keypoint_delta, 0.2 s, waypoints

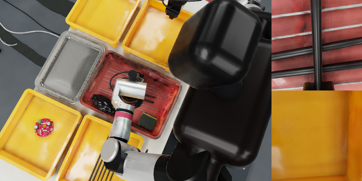R 187 948 606, 2 100 2, 50 -3 87, 45. L -22 1084 203, 0 100 1, 90 0 -43, 7. Camera 1104, 0 97 22, 100 0 0

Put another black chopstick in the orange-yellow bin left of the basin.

L500500500494500503506500498
